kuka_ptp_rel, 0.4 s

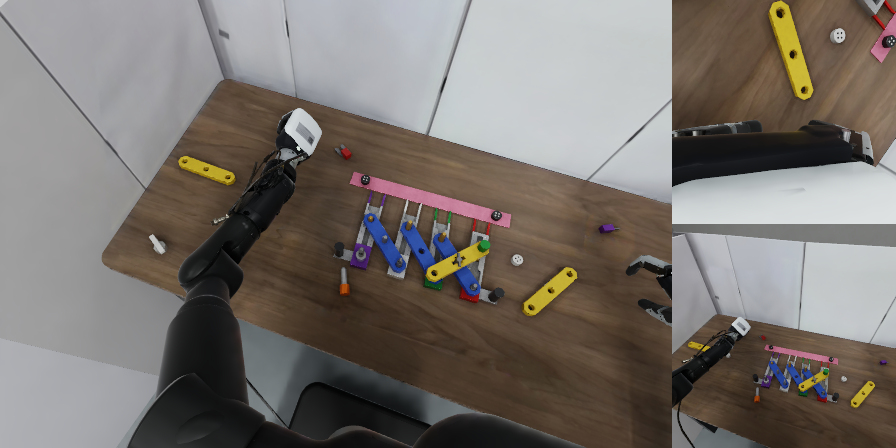R joints -3 -63 10 -11 -31 -9 11, 417 -348 135, 16 32 -94, 79 53 31, 43, tips -48 127 170, -44 186 167, -39 122 101, -55 121 97, -76 122 92. L joints -35 33 -29 37 92 11 -10, 603 395 26, 28 57 -77, 91 -41 2, 37, tips 30 128 177, 28 182 175, 27 120 107, 46 120 106, 67 124 106. Camera 56 99 807, 42 13 -90, 31 -95 0

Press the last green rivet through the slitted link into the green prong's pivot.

R: GRIP(43.5)
L: PTP_REL {A1 0.16, A2 -0.54, A3 0.30, A4 1.27, A5 0.64, A6 0.47, A7 1.50}
L: GRIP(31.6)
